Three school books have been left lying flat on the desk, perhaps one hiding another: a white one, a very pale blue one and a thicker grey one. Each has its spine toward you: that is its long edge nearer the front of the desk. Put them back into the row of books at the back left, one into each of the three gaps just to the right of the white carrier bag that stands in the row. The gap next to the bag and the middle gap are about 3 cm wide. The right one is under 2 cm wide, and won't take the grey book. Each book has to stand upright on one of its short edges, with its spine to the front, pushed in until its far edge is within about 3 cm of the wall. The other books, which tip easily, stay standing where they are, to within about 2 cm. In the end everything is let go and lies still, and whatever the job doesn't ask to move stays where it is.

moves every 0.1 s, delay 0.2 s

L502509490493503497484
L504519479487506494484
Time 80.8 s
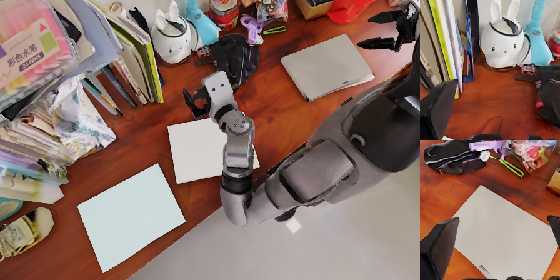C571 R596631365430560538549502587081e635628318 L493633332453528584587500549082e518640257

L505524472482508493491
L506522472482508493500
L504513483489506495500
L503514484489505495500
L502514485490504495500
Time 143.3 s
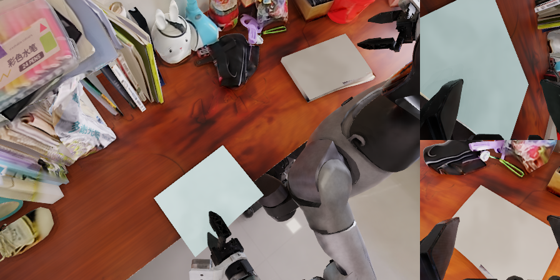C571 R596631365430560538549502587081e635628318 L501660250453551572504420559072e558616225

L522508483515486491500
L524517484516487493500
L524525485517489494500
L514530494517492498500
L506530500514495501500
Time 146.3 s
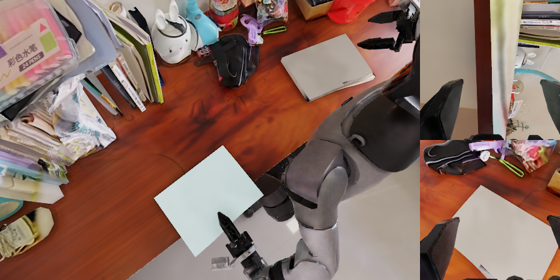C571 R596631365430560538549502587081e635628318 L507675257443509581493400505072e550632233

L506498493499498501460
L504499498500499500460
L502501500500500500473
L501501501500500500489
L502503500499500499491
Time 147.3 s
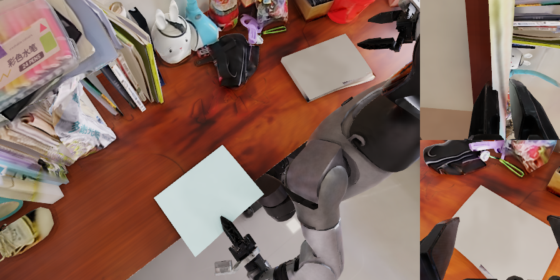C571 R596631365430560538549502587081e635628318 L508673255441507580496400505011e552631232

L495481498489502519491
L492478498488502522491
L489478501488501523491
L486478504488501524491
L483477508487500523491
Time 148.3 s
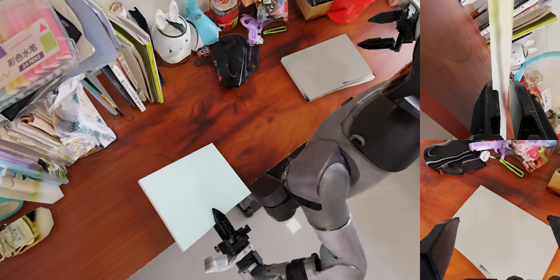C571 R596631365430560538549502587081e635628318 L500658259442502581542415532010e560627232

L476480520485500520491
L475481520484500520491
L473483521484500521491
L473484522484500521491
L472486523484500521491
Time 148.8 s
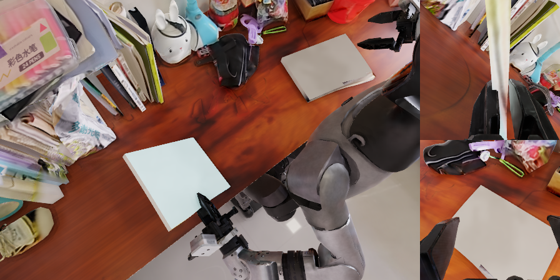C571 R596631365430560538549502587081e635628318 L491650267442503581563438547011e559628233

L473488524484500520491
L472491526484500520491
L472493527484500519491
L474496527485500518491
L478498524487500516491
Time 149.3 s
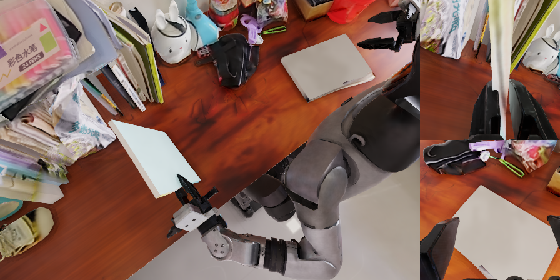C571 R596631365430560538549502587081e635628318 L479645277441503580576470557010e551633234

L482499520490501513491
L490500512494501507491
L492500511496501504492
L493499512498500502492
L492499514498500502492
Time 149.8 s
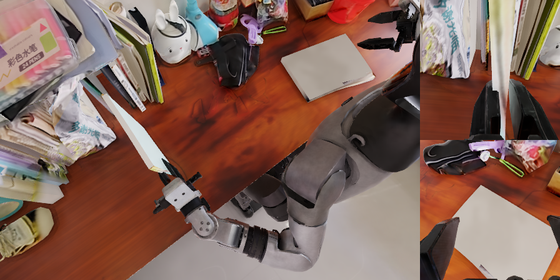C571 R596631365430560538549502587081e635628318 L470643285440504580580493560010e543637237

L494499513
L496498512498502501492
L496498512498502501492
L496498512499502501492
L496498512499502502491
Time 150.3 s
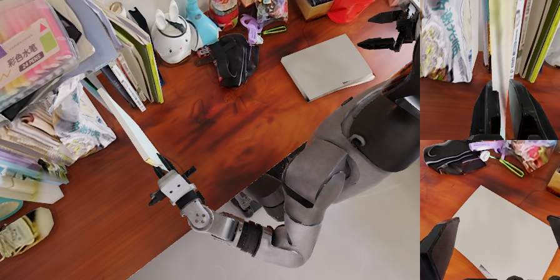C571 R596631365430560538549502587081e635628318 L467643288439505579579496561010e540638238

L498498509
L500498507
L501498506
L501497506
L501497506
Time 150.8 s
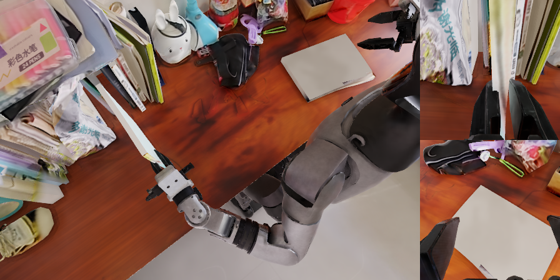C571 R596631365430560538549502587081e635628318 L466643290439505579579498561010e538638239

L501498506
L501498505
L501499503
L501499502
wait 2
R504504502500496495485 L501499503
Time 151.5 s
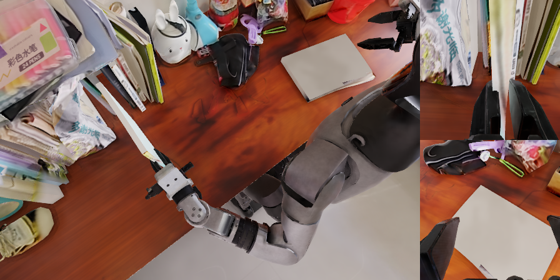C571 R596631365430560538549502587081e635628318 L466643291439505579579499561010e538638239

R507509505500492490485 L502499504
R508511506499491489491 L503499504
R509512506499491488500 L499500507
R510512506499490487500e513478500 L495500510
R509511506500491488500e513476500 L493501511
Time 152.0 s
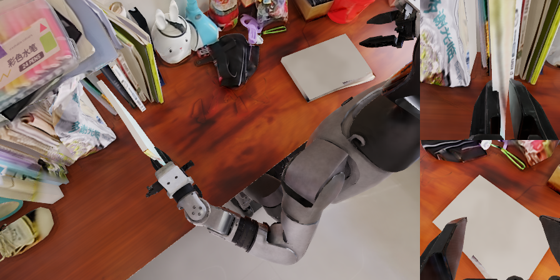C571 R598633367433567532542498591067e637625318 L466643292440505579580499561010e537639240

R506510505500490490500 L491500509
R506510507500490490500 L490501510
R508509507500491489500 L490501510
R510510507500491488500e506479506 L489501510
R511511507500491487500e505477506 L489501510
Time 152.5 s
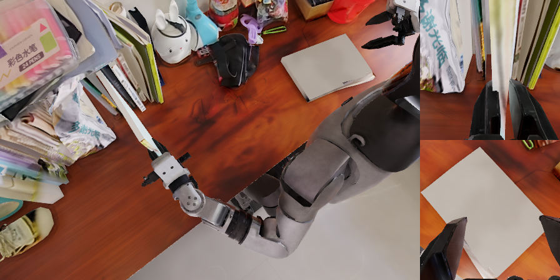C571 R602639369443579522527493596067e641616320 L464643297441505581581498559010e534640243

R508510507500491489500 L489501509
R506508507500492491500 L489501510
R508508506500492491500 L489502512
R509508507501492490500 L488502513
R508507506501494492500e500485506 L487502514
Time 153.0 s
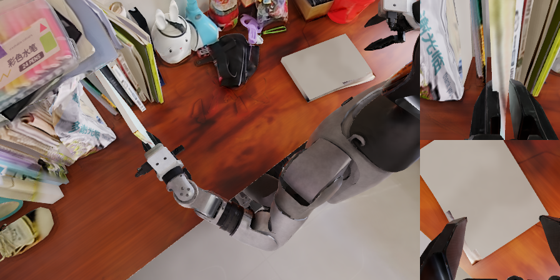C571 R606643371455588514513490599067e643609323 L460644302441505581581499559010e530641246

R507506505501494492500e500484506 L484501519
R506505506501494493500 L483501522
R500500500500500500500 L500500500500500500491
R500500500500500500500 L500500500500500500492
R499498501 L502496498
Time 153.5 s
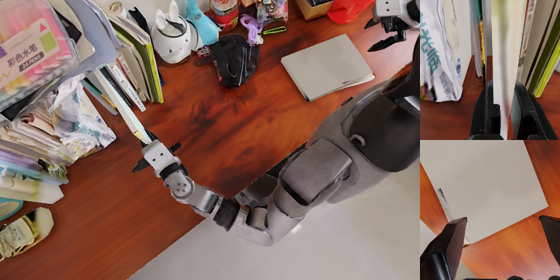C571 R609647373466594510502490599067e642604326 L458645304441507580580498559010e528641248

R499497503 L500496498
R499497503 L500496497
R499497503 L498497498
R499497503 L498497498
R499497503 L499496497502499501514
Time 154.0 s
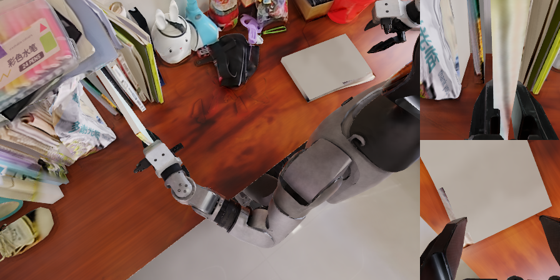C571 R609648372466594509502491600067e642604326 L459646304442508581581499559010e528641247

R500497503 L499496497502499501507
R500498502 L501496495
R500498501 L503494493
L502494494
L502493495
L502494494
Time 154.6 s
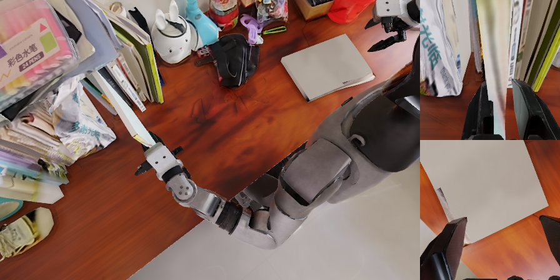C571 R609647373466593511502489599067e642603326 L460646302442508581581499559017e529641246

L503494494
L501494496
L500495498
L499496498
L499497498
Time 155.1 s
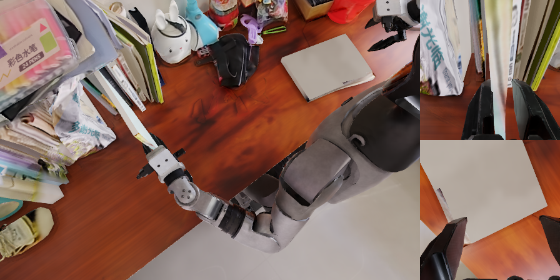C571 R609647373466593511502489599067e642603326 L461645300442507581581499559017e531641245

L499497498
L499497499
L500498499
hold
hold
hold
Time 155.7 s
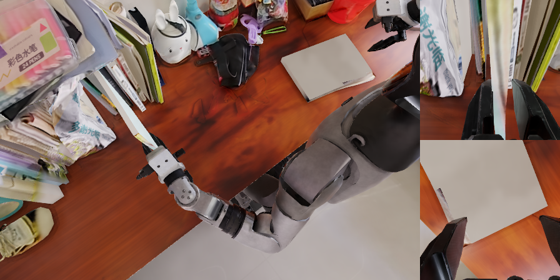C571 R609647373466593511502489599067e642603326 L461644300441507581581498559017e531641245

hold
hold
R503504503500496495500 L500500500500500500483
R507508506500492490500 L500500500500500500483
R511512508500490486500 L500500500500500500492
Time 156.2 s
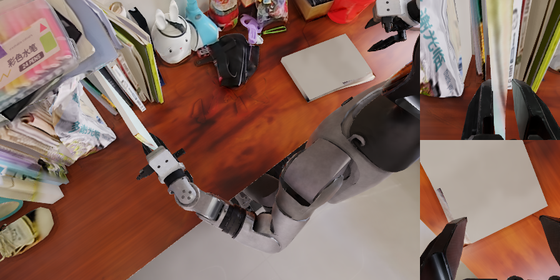C571 R609647373466594511501489599067e642603326 L461644300441506581581498559013e531641245

R513513509500490486500 L500500500499500500492
R509510507500494490500 L500500500499500500492
R509509506500494491500 L500497499
R509509506500494491500 L501494498
R509508507501493490500 L501493498
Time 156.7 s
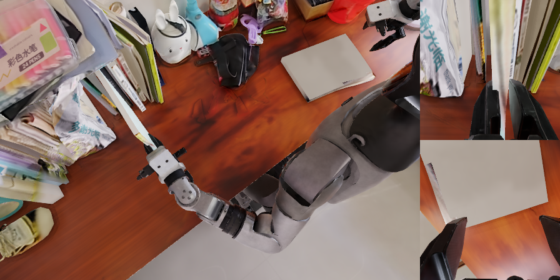C571 R612651375480598506486491599067e640600331 L461644300441506581581498559010e531641244

R509508506500494491500 L500493498
R509508506500495491500 L499494498501500501492
R509507506500495492500 L498495498
R508507505500495492500 L498495498
R508506504501495493500e495493507 L498495497501499502492
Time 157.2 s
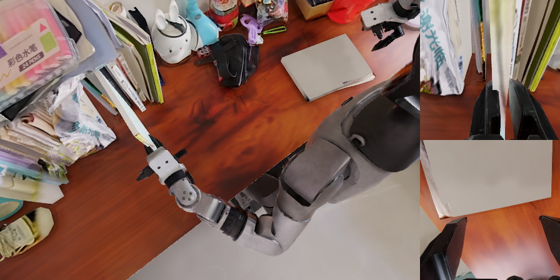C571 R615654377491599505476493597067e638598334 L462643299441508580581497559010e531640243

R507505505501496493500 L498495497501499503492
R506504504500497494500 L498495497502499503492
R505505503500498495500 L498495498502499503492
R506505503500498495500 L497494498501499503492
R506504504500497495500 L497494498
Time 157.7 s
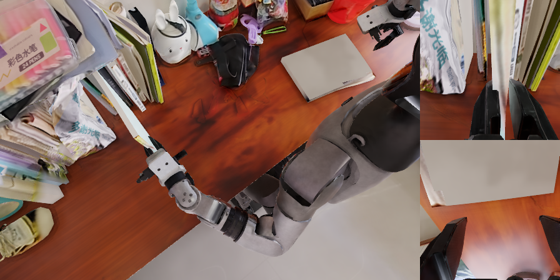C571 R617655379499600506469495595067e636595337 L462643298441508580580497560010e532640243

R506502504501498496500 L498494498
R507502503500498495500 L498494499501500503492
R506501504501498495500 L498494499501500503492
R506502505501497495500 L498494499501500503492
R507502503500498495500 L498494498501499503492
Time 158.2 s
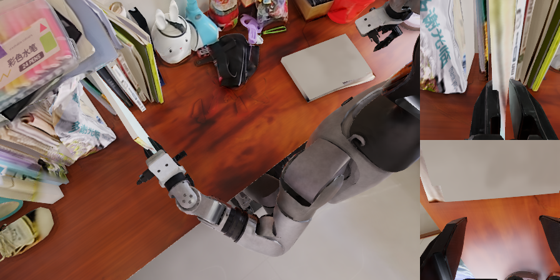C571 R618657380504600505465497594067e635596338 L461643297440507580580497560010e532640243

R506502504501498495500 L498494498502500503492
R506503503500498495500 L499495499
R506503503500497495500 L499497499
R506503503500498495500 L499497499
R506502503501498496500 L499497499
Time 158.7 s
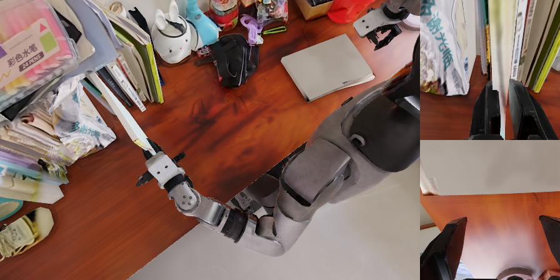C571 R619658381509599506461498592067e635597339 L461643297440506580580498560010e532640243

R505501503501499497500 L499497500
R504500503 L499497501
R503499502 L500497501
R502499502 L500497501
R501499502 L500497501
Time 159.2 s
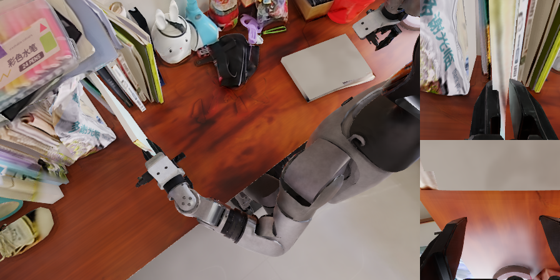C571 R620659381512599505459500591067e634598340 L461643296440505580580498560010e532640243

R502499502 L500498500
R501499502
hold
hold
hold
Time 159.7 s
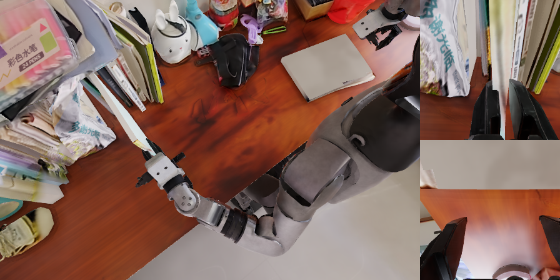C571 R620659381512599506459500591067e634598340 L461642296440504580580498560010e532640243

hold
R502506500 L499499503
R504511500500501499500 L497499505
R505515500 L496500506
R505513500500501498500 L497503504
R504512500 L497506504
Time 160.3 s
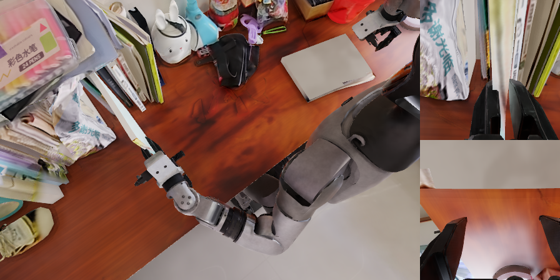C571 R621661382513599506459500591067e634599340 L460641297440503580580498560010e531640244

R502512499 L497506504
R502513499 L497505505
R501512499 L497505504
R501511500 L497505504
R501507499 L498505502
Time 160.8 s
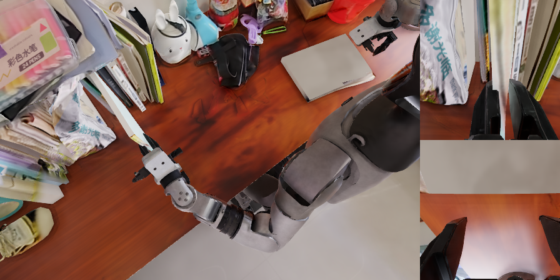C571 R622666382515599506460500592067e634603340 L459640299440502580580498560010e530640245

R500507499 L498506502
R499507500 L498505502
R499508499 L498505503
R499507499 L498504503
R499507499 L498505503
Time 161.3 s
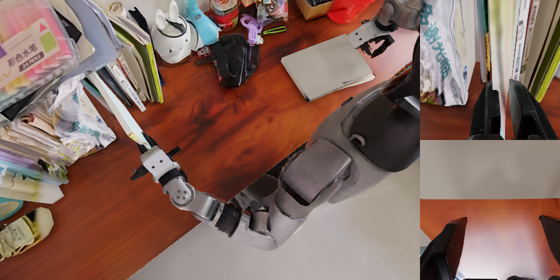C571 R623669382515599506460500592067e634605340 L458641300440502580580498560010e529641246

R499507499 L498505503
R499506499 L499505503
R499505499 L499505502
R498505500 L499505502
R498505500 L499504502
